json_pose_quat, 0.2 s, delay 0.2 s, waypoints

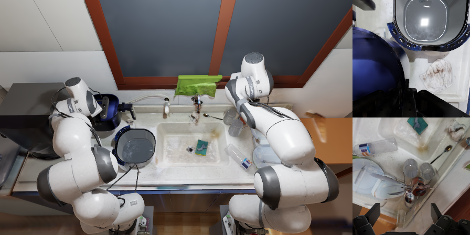R 539 -341 399, 13 -21 -97, 88 48 1, 88. L 489 484 271, -1 -2 -100, -100 -2 1, 6. Camera -124 42 1277, 54 0 -84, -1 -100 0
{"right": {"position": [0.539, -0.341, 0.399], "rotation": [0.111, 0.505, 0.854, -0.060], "gripper": 0.088}, "left": {"position": [0.489, 0.484, 0.271], "rotation": [0.010, 0.715, -0.699, 0.002], "gripper": 0.006}}

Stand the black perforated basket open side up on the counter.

{"right": {"position": [0.540, -0.339, 0.397], "rotation": [0.114, 0.495, 0.859, -0.065]}, "left": {"position": [0.503, 0.511, 0.257], "rotation": [0.006, 0.706, -0.708, 0.006], "gripper": 0.000}}
